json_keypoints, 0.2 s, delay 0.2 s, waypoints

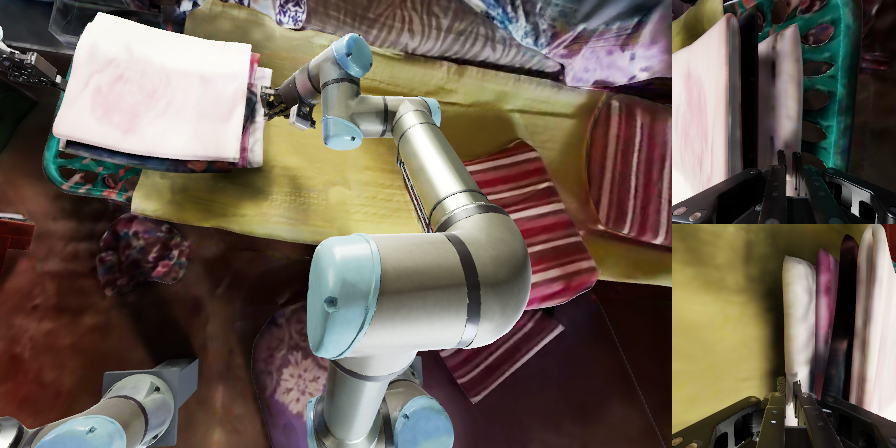R 696 9 71, 6 59 -81, 7 80 59, 9. L 737 476 87, -6 -59 -81, 7 80 -59, 9. Camera 278 -71 836, 17 -11 -98, -2 -99 11
{"right": {"points": [688.8, -61.8, 168.1, 694.8, -2.9, 62.7, 696.9, 20.6, 79.9]}, "left": {"points": [743.7, 546.3, 184.1, 737.8, 487.7, 78.6, 735.7, 464.1, 95.8]}}

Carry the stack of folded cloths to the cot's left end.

{"right": {"points": [687.7, -67.0, 156.0, 694.0, -0.6, 55.7, 695.4, 15.0, 68.1]}, "left": {"points": [744.4, 550.1, 172.2, 737.4, 484.1, 71.7, 736.1, 468.4, 84.1]}}
